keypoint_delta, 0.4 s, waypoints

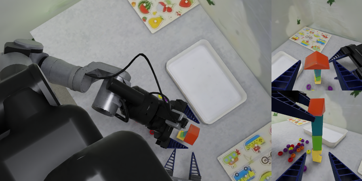R 153 1014 -18, 18 18 97, 98 0 -18, 56. L 164 932 38, 82 40 -40, -44 1 -90, 80. Camera 1114, 0 98 18, 100 0 0

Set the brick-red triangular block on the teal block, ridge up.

R500500500504500500495500501 L494497503498501496502501504
